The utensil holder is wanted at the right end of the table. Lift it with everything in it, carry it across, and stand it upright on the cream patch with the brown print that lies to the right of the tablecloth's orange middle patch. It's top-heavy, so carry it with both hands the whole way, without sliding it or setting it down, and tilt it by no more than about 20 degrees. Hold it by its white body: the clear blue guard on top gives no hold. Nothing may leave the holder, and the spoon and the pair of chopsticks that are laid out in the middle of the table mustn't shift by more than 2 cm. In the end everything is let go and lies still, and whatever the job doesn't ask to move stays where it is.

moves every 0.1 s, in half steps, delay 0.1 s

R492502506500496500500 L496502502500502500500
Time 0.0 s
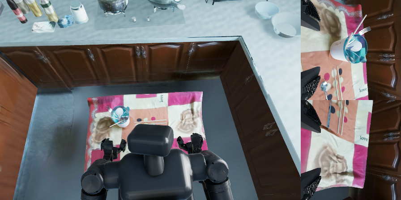C562 R559802347483558579598498522082e581731218 L442802340503556583600503494083e437733208

R483504511500494500500 L491504504500506500500
R465506524501486502500e557522538 L481508512500512500500e439500517
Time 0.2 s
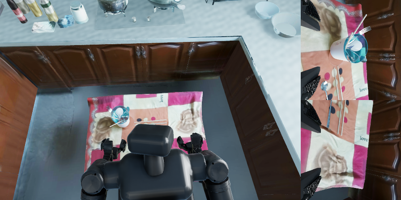C562 R558802348482558579597498523082e582732219 L442802340504556582600503493083e436733209

R449510532501478502500e573530555 L474508520502516499500e425502524
R443512538503474501500 L469510522503520501500
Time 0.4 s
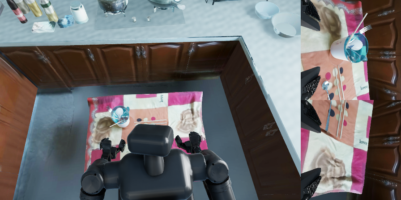C562 R554803350478558578596499528082e587734223 L441803341509556582599502488083e431733210

R437512539502474504500 L469512522503520501500
R437514539501474502500 L468512525503520501500
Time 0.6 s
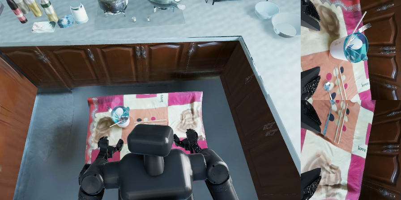C562 R548804354470557576593499537082e592738229 L438804343515556582598502481083e425733213

R438512538501474502500 L471510528502520499500
R437512534501474502500 L471510528502520499500
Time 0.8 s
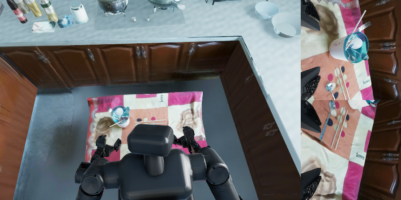C562 R542806358463557573589500545082e594743235 L436806345522555580596501473083e420734216

R437512534503476501500 L474510529503520501500
R435512535503476501500 L476510528501520502500
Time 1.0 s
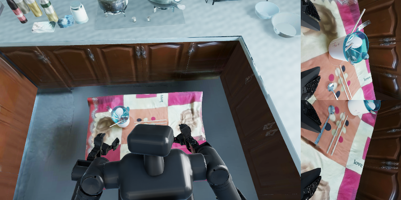C562 R536807361456557570585500553082e596746241 L433807348528555579594501466083e416736219

R436514532501474502500e514530573 L477510530502520499500
R437512531501474502500e511528575 L478510531502520499500
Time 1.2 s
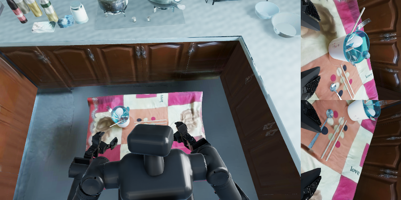C562 R529808364450556566580501560082e597750248 L432808350534555576591501459083e412737223

R435514531501474502500 L479512530502520499500
R433514527501474502500 L485510532502522499500
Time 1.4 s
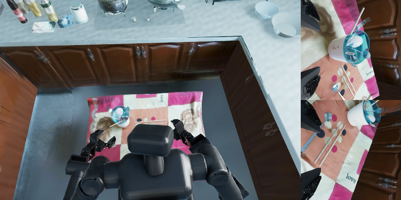C562 R523809367443555561574501567082e598752255 L430810353540555574588500452083e408738228

R435512526503474501500 L486510530502520499500
R435512526503474501500 L487510531503520501500
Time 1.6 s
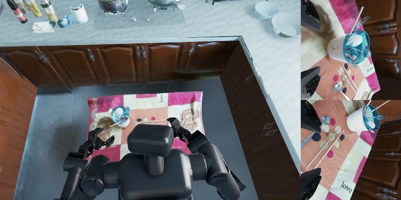C562 R516811369438555556567501574082e597755262 L428811355546554570584500446083e405739233

R435512526501474502500 L491512531502520499500
R434512524501476502500 L491512531502520499500
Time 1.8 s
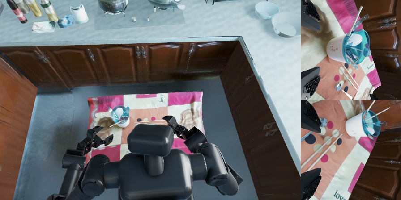C562 R509812372432554550560501580082e596757269 L427812358551554567580500440083e403740238

R434512524503476501500 L491510531502520499500
R432514521503474501500 L493510530502520499500
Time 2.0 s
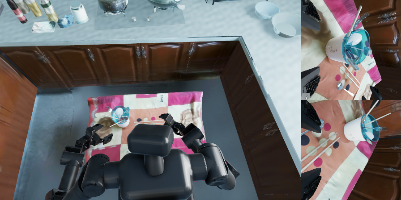C562 R503813374428554544553502585082e594758276 L427814360556553563575499434083e401741243

R434514520501474502500 L494510532503520501500
R433512518501474502500 L496512531503520501500
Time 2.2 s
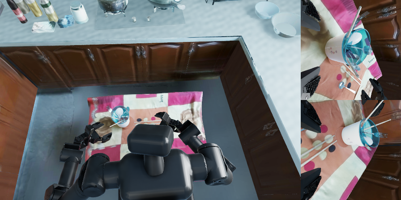C562 R496815376424553538545501589082e591760283 L426815363561553559570499428083e400743249

R433512518503476501500 L498510532502522499500
R432514516503476501500 L500510531502522499500
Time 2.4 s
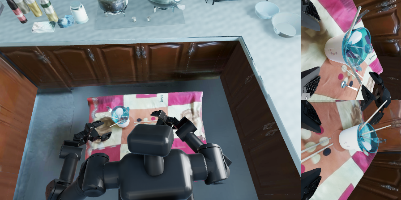C562 R490816377420552531537501593082e588760290 L426816365566552554564499423083e399744255

R431514514501474502500 L499508534504520498500
R437514514501476502500 L502510530502518499500
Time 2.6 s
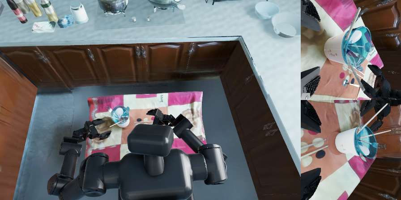C562 R482817378418551524528501596082e583760296 L426818367570552549558499418083e399746262

R445512512503478501500 L505508527502516499500
R461512506500484500500 L505504522502512499500
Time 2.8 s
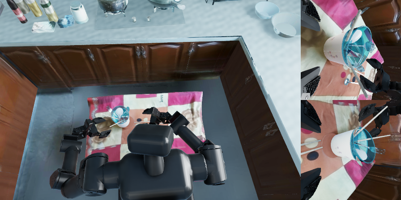C562 R476818380415550517520501598082e579760302 L426819369573551544552499415083e400747268

R468508507500488500500 L503504519502510499500
R471508505500490500500 L503504514502510499500
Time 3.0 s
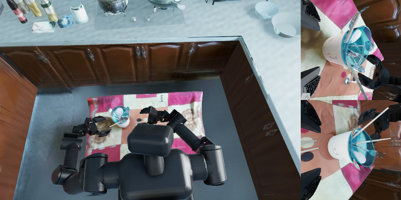C562 R473819380414550513515501599082e575759306 L427820371575551542549499413083e401748273

R472506503502490499500e485486537 L502504513502508499500
R479506502502492499500e493486535 L504502512
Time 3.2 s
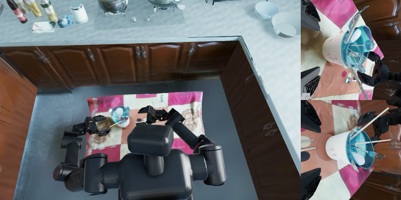C562 R469820381414550510512501599082e573758309 L427820372577551539546500411083e402749277

R486504503502492499500 L503502510500504500500
R487504502500494500500 L504500507
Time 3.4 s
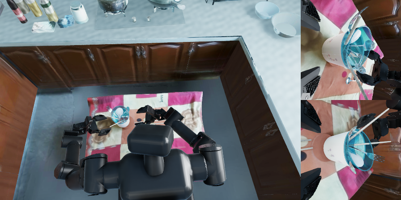C562 R468820381414550508509500600082e572757312 L427821373577550538544500410083e403749279

R485502501500494500500 L504500507502504499500
R485502501500494500500 L503502505502506499500
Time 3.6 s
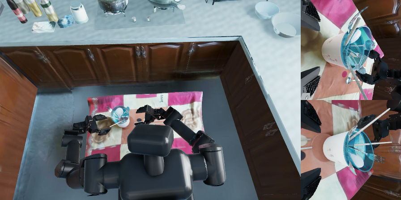C562 R466820381414550506507500600082e571757313 L427821373578550537543500410083e403749281

R485502501500494500500 L503504505
R489502501e499488521 L502500508500502500500
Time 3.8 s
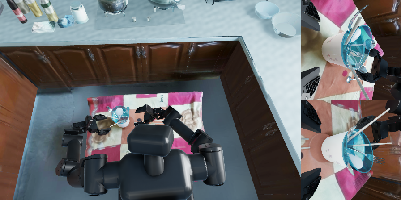C562 R465821381413550504505500600082e569756315 L427821374579550536542500409083e404749282

R496502500e505490515 L502498504
R503504501
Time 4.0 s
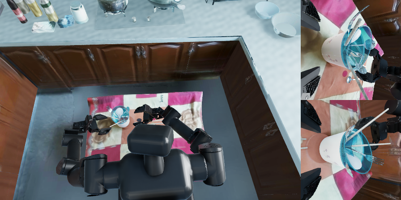C562 R464821381413550503504501600082e569755316 L427821374579550535541499409083e404749283

hold
hold
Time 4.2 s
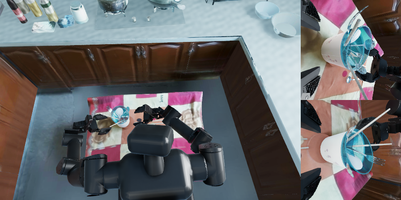C562 R464821381413550503504501600082e569755317 L427821374579550535541499409083e404749284

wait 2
R491500500 L511500504
R484500499 L519500506
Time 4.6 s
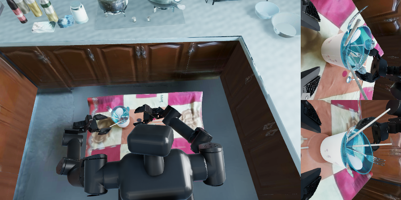C562 R464821381414550503504500600082e569755317 L427821374579550535541500409083e404749284

R461498497 L537500511501502502500
R448500499 L552504514
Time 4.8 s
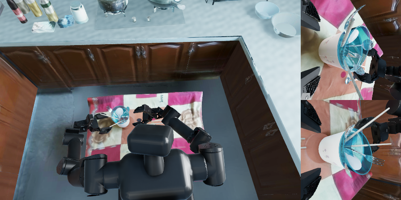C562 R462821381413550503504500600082e567755318 L430820376579550535541500409083e405749283

R453500499 L549502513
R469502500e480488519 L535504507
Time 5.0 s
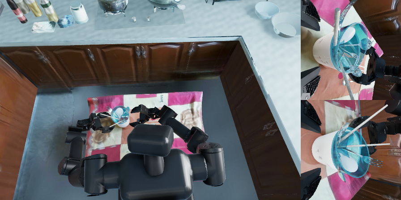C562 R456820381413550503504500600082e564754319 L435820378579550535540501408083e406750283

R480502501e494488519 L520504504
R486502498 L515502504
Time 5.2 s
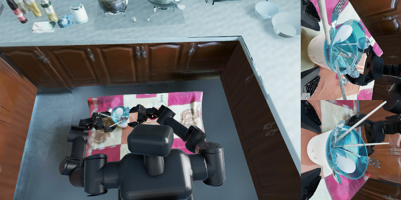C562 R453821381413550504505501600082e562753320 L438820378579550535540501408083e406750283

R489496496503498501484 L513502498499500498484
R490490494501500502484 L511502495500500500484
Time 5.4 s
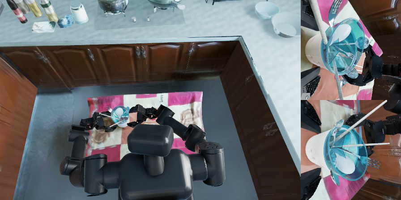C562 R452821381413550503504500600082e561753321 L439820379579550535540501408082e407751283

R490488494500500500486 L509502496500500500486
R500500500500500500490 L500500500500500500491
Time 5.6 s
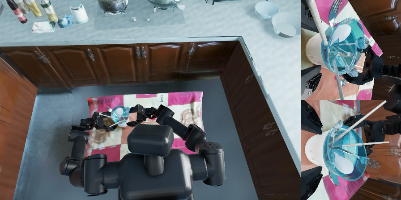C562 R453820382414550504505499600076e562753321 L438820379579551535541501409075e406751283

R500500500500500500492 L500500500500500500493
R499500498500500500492 L500500500500500500493
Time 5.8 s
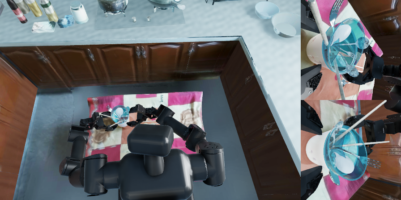C562 R453820382414551505505499600074e562753321 L438820379578551536541501409074e406750283

R496498497500500500493 L502500499500500500494
R496498497 L502500499500500500504
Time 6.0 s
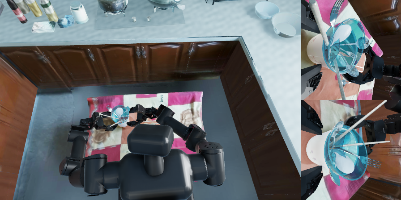C562 R453820382414551505505499600074e562753321 L437820379578551535541501409073e406750283

R496498497
R496498497
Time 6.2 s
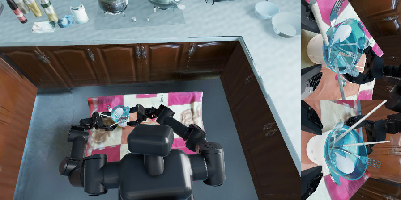C562 R453820382414551505505499600074e562753321 L437820379578551536541501409073e406750283

R492498497498498501490 L506500499
R489496496 L509500500498500496500
R487492493 L513500498
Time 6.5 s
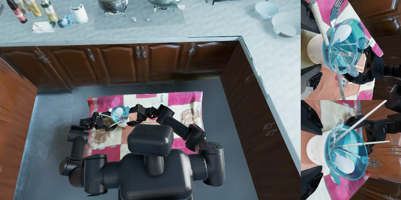C562 R453821382414551504505500600073e562752321 L437820379578551536541501409073e406750282

R487490491499498503504 L516500496
R485486492e505492511 L517498498
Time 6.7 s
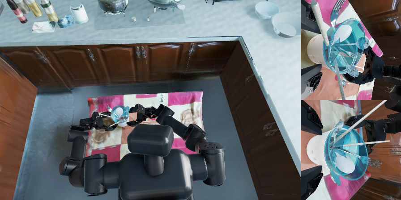C562 R453821382414551504505500600073e562752322 L437820379578551536542500409073e406750282

R484482490500498504490e506490513 L518496496
R483474488 L518486496
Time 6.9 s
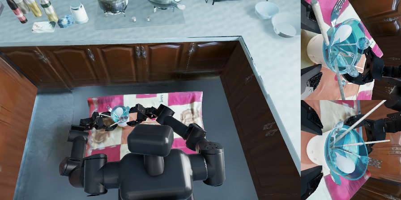C562 R453821382414551505506501600073e563752322 L437820379578551536542500409073e406750282

R481462489500496504504 L516476496
R479442493 L513456500
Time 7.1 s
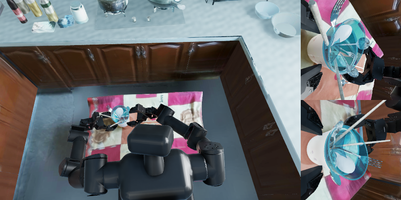C562 R454820382415552504505501600073e564751323 L438819378578552536542499409073e405750281

R479430495 L514444502
R479430495503498505500 L514444502
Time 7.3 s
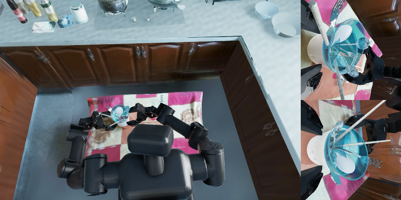C562 R453816382415552504505501600073e566751323 L438816378578552536542499409072e404749279

R481438494e519486515 L515452499
R480458492500496504500e509488513 L515472499
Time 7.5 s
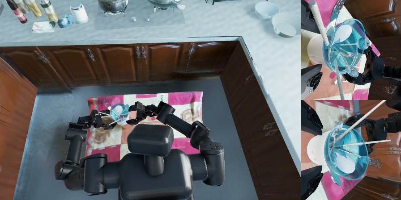C562 R453811382415552505506501600073e568750324 L438811379578552536542500409072e402748277

R482474491500494504500 L514488497
R481482489500496504500 L516496496
